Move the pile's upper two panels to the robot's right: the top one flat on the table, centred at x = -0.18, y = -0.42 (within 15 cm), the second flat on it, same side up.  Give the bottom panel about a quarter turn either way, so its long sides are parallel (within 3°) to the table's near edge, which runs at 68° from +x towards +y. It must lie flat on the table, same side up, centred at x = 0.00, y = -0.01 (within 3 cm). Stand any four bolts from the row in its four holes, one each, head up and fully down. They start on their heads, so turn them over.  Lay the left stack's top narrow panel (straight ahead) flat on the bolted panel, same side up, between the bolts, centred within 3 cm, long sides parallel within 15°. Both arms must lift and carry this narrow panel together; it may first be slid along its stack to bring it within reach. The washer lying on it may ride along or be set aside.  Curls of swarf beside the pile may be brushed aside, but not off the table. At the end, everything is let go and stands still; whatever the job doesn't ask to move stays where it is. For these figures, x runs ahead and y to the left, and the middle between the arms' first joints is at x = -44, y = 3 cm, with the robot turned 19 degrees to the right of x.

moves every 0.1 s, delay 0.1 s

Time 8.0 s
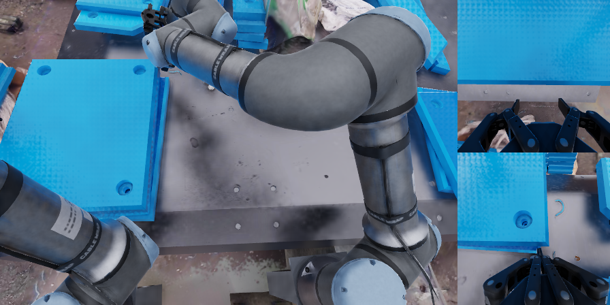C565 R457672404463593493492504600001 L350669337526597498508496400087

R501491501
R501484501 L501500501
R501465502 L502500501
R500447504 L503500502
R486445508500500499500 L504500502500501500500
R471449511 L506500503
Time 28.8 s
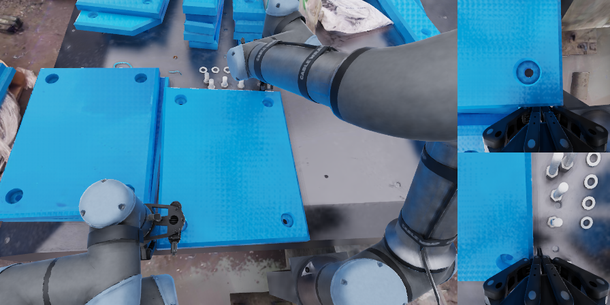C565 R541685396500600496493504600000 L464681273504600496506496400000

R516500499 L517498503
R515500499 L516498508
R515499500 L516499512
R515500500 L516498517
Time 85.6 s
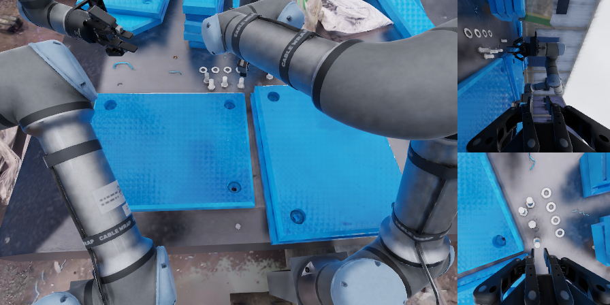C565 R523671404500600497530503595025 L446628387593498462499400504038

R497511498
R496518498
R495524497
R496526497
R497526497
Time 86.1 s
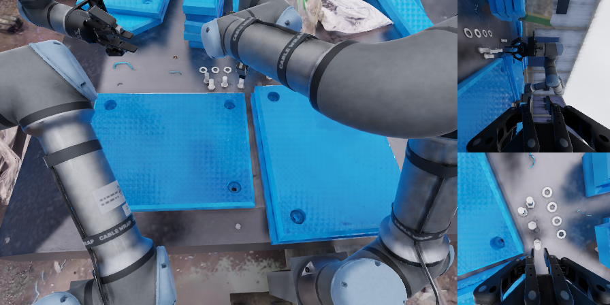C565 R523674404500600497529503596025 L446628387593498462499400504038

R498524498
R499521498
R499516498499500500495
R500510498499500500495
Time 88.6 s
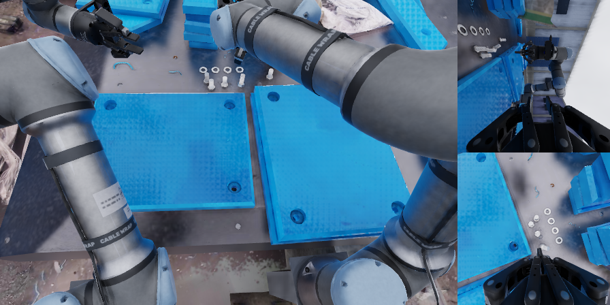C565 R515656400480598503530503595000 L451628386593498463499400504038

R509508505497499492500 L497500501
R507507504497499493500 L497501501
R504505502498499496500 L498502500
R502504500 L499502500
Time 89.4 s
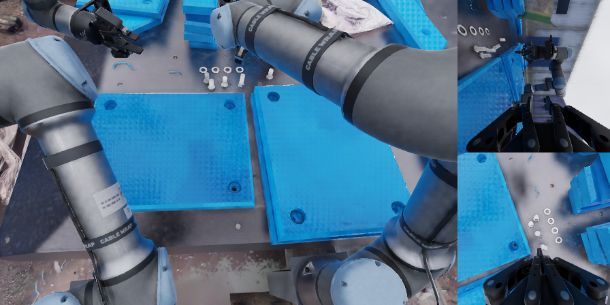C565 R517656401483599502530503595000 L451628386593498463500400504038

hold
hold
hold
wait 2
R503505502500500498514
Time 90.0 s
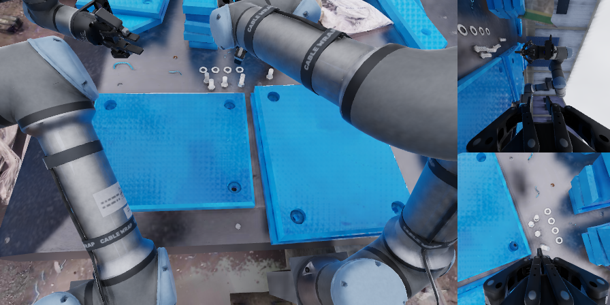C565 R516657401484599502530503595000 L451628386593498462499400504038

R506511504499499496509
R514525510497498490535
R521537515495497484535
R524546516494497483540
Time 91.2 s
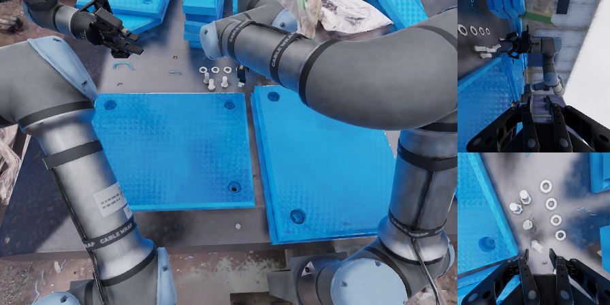C565 R524679406504600495527504596050 L451628386593498462499400504038

R500511493500500500491
R499506491500500500481
R498503490500500500481
R498501492500500500480
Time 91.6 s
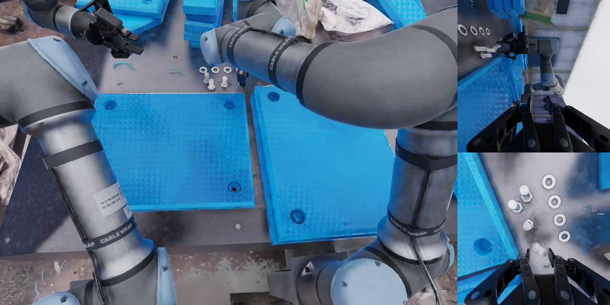C565 R525683405504600495527504596042 L451628386593498462499400504038

R498498495500500500483
R499498497500500500486
R500498498500500500489
R500497499500500500473
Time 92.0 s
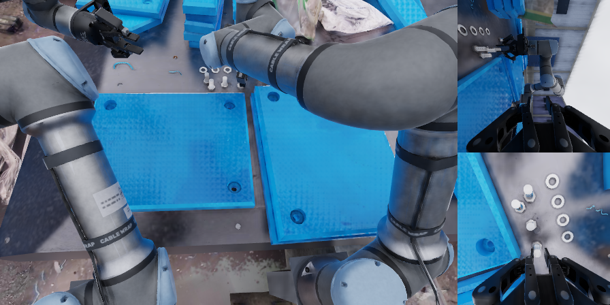C565 R524683404504600495527504596025 L451628386593498462500400504038

R500497499500500500476
R500496499500500500478
R500496499500500500480
R500497500500500500485
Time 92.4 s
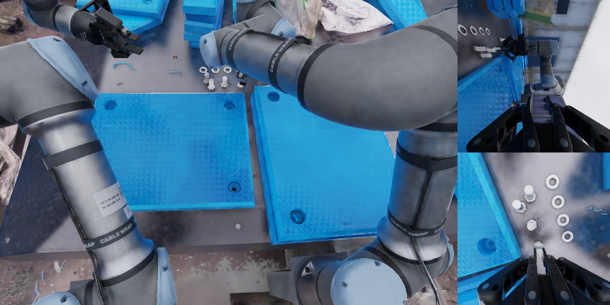C565 R524683403504600495527504596015 L451628386593498462500400504038

R500498500500500500485
R500499500500500500485
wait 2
R500493501 L501500500
R500486501
R500466502 L503500499
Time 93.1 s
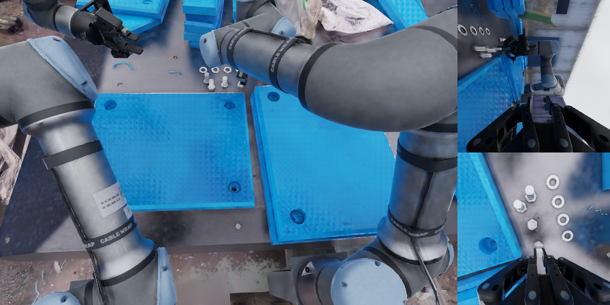C565 R524682403504600495527504596015 L451628386593498462500400504038

R500448503 L505500498
R496434501501501504490 L507500497
R492425499503501507490 L508500497
R480431491506502518490 L510500496
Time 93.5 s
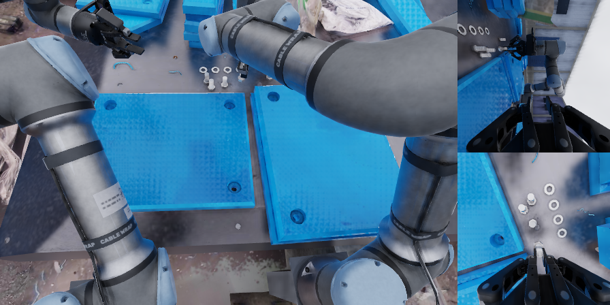C565 R524671403503600495527504596015 L452628385593498463499400504038

R469440485510503527490 L512500495
R457450477513504537490 L514500494
R449457472516505544490 L515500494
R444460468517505549490 L516500494
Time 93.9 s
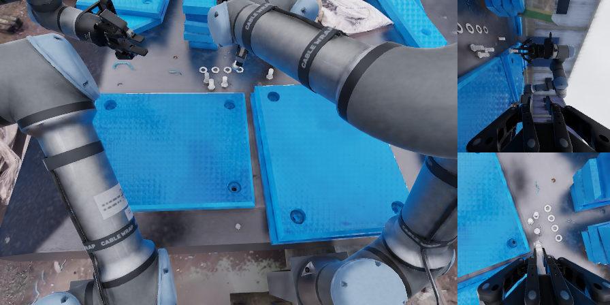C565 R517656400483599502529503596015 L454628384593498463499400504038

R441460465518505552490 L516500494
R440460463519505553490 L515500494
R440459462519504554490 L514500494
R441459461519504554490 L512500494
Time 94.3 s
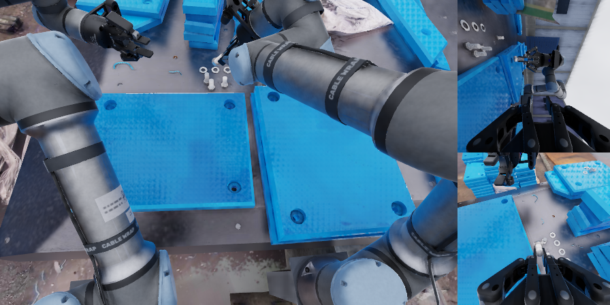C565 R502647393445581518533501594015 L458628383593498462499400504038

R441459459519504554490 L511500495
R444463460518504552490 L510500496
R446464460518504551490 L509500496
R452468462516503546490 L508500497
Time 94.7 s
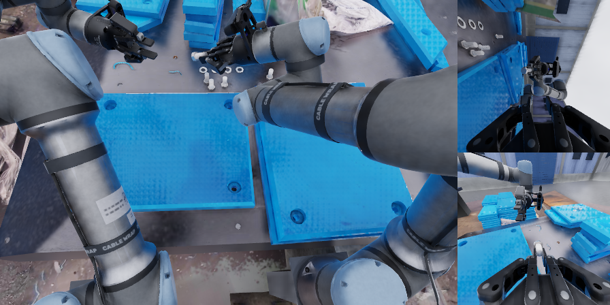C565 R490639387421554529536501593015 L460628382593498462500400505038

R457471465515503542490 L506500497
R466477470512502534490 L505500498
R475483476509501527490 L504500499
R485491484505501517490 L503500499
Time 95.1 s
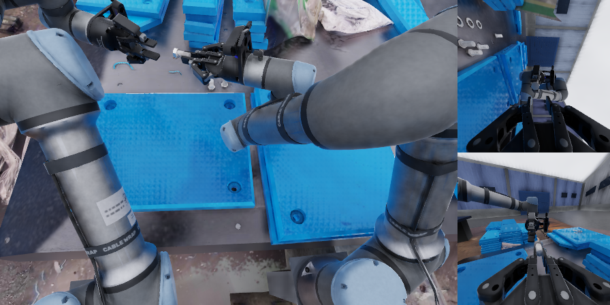C565 R478631379409517537538502592015 L462628381593498462500400505038

R492495491503500510490
R496499496501500505490
R498500498
hold
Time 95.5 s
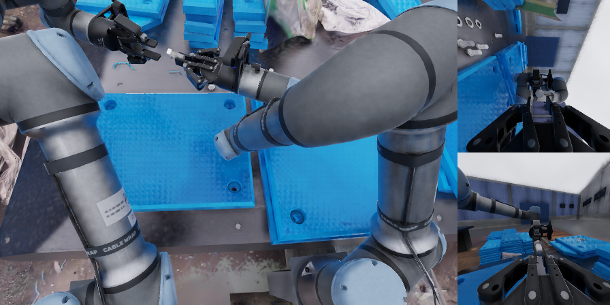C565 R475628376408505538538503592015 L463628381593498462500400505038

hold
hold
hold
hold
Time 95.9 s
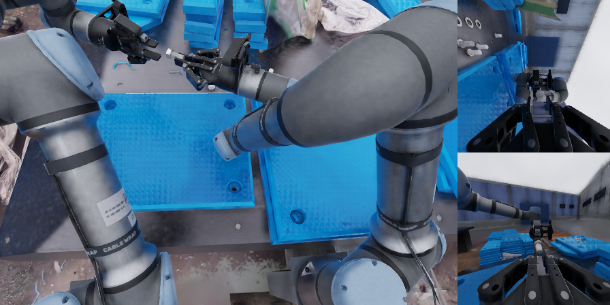C565 R475629376407504538538504592015 L463628381593498462500400504038

L505499498
L511497497
L520496493
L527494491
L527495490
L524496491
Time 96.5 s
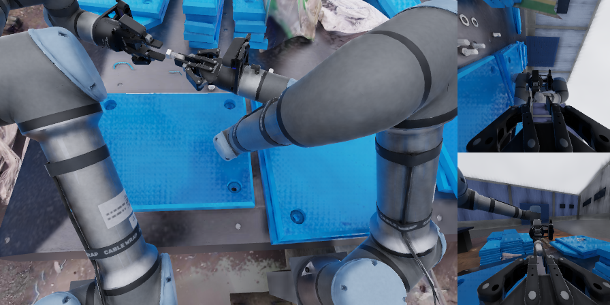C565 R475629376407505538538504592015 L467627379593498462500400504038

L517498493500500500492
L511499496500500500492
L506500498500500500462
L503500499500500500462
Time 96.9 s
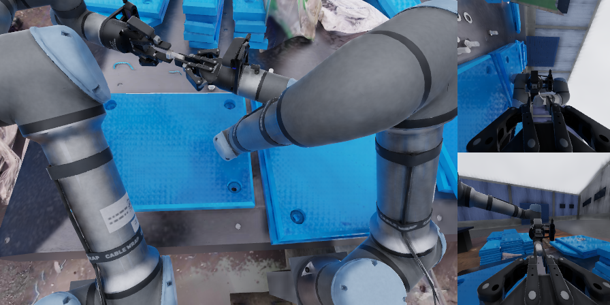C565 R475629376407505538538504592015 L472626378593498462500400504035

L501500499500500500467
L500500500500500500470
L500500500500500500475
L500500500500500500475
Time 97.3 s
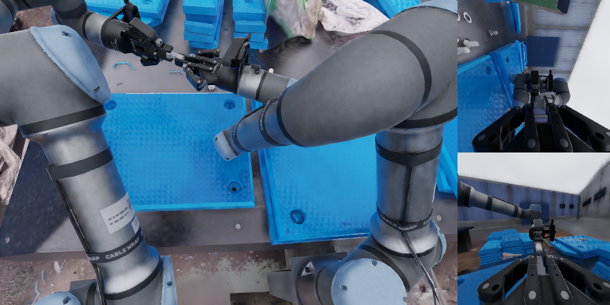C565 R475629376407505538538504592015 L472626377593498463500400504025

R500500500500500500514 L500500500500500500475
R500500500500500500513
R500500500500500500513
R500500500500500500513
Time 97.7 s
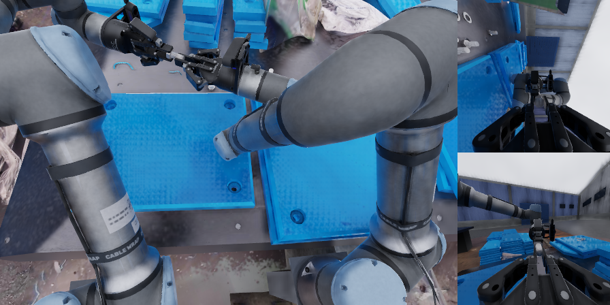C565 R475629376407505538538504592016 L472626377593498463500400504025

R506500497500500500511 L493500503
R513500495 L485500506
R525501491500500499500 L473504508501499507490
R536501488499500497500 L462510509502498512490
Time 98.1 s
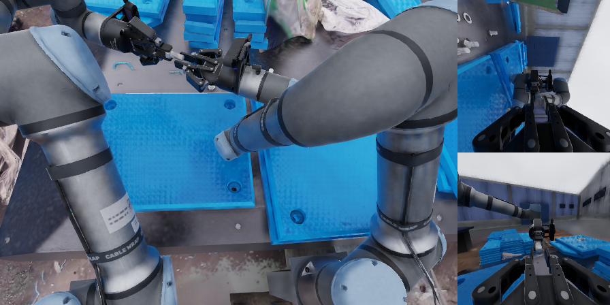C565 R476629376407505538538504592028 L471626378593498462500400504025

R537507494497499490500 L454519505504496525490
R535512502494499484500 L448525501506494535490
R532521514490498473500 L444532497508492545490
R530528524487497464500 L440536496509490551490
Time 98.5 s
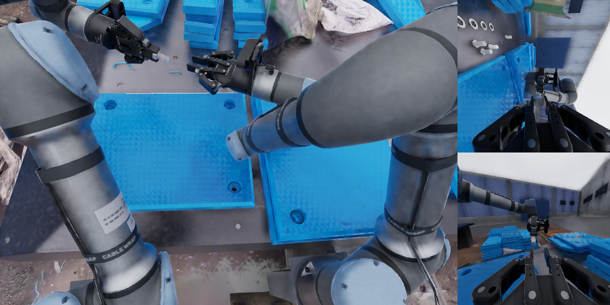C565 R484630374408512537538503593028 L461630379592516465517401501025

R530534531484496457500 L437539495510489555490
R531537535482495452500 L435540495510488557490
R532538537481495449500 L433540495510487559490
R534540539479495446500 L432539495511487559490
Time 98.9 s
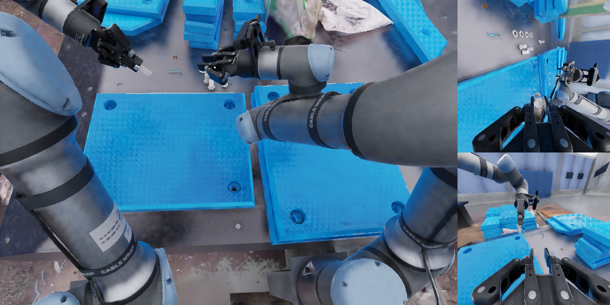C565 R490638382416544532537502593028 L447639377578557474558419496025

R536541540478494443500 L432538495511487559490
R538541541478494440500 L432537495511488559490
R539541540477493439500 L436537495511488555490
R539540540477493439500 L440537495510489552490
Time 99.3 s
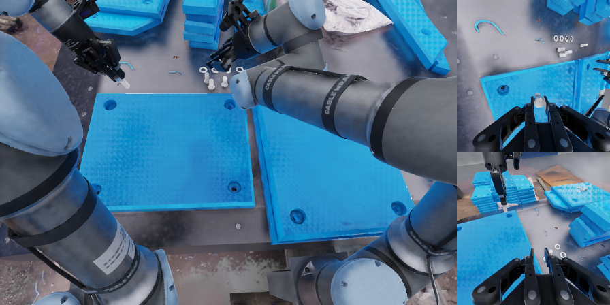C565 R497647392439577521535502594028 L431650375543589486590456498025

R538544537478493442500 L452542496508491541490
R535546533480494447500 L463546496506493532490
R527548524485495460500 L476541497504495521490
R519549516489496472500 L485536498503497513490
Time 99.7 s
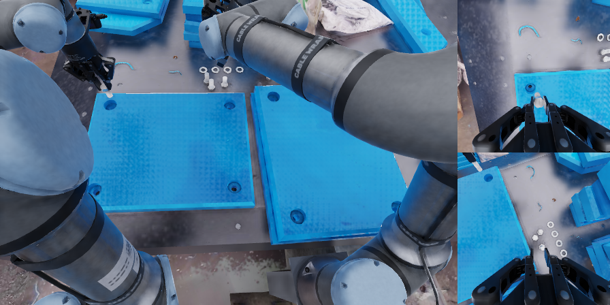C565 R505657401480598504532503595028 L419660374508599494600492503025

R511543509494498483500 L492526498501498507490
R506537505496499490500 L496517499501499503490
R503526502498499495500 L498510499
R501517501 L499506500
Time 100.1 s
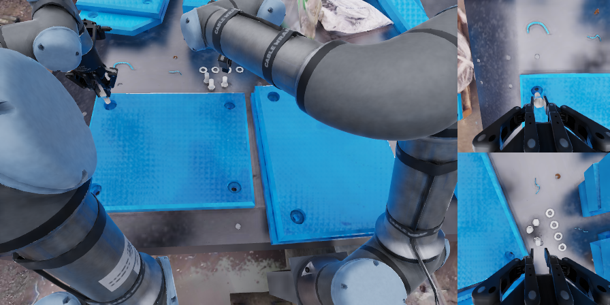C565 R509667404498600497530504595028 L416666373500600496600500505025

R500510500 L499504500
R499506500 L499503500
R499504500 L499502500
R500503500
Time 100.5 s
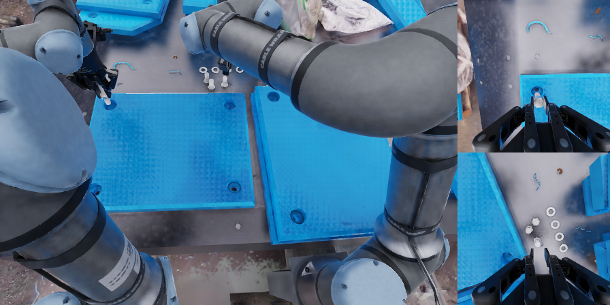C565 R509670404500600496530504595028 L416667373500600497600500505025

R500502500
hold
hold
hold
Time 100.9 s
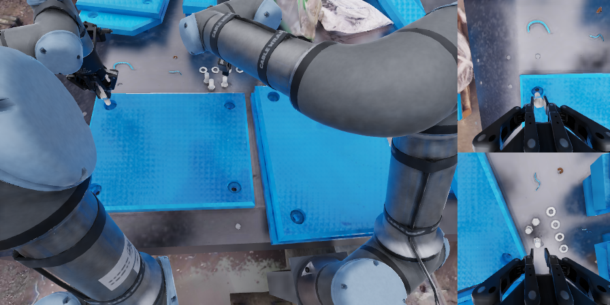C565 R509670404500600496530504595028 L416667373500600496600500505025

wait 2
R499504500 L501502500
R498508500 L501505500499500499490
R498508500 L501505501
R498511499 L501507501500501498490
R497512499 L500508501
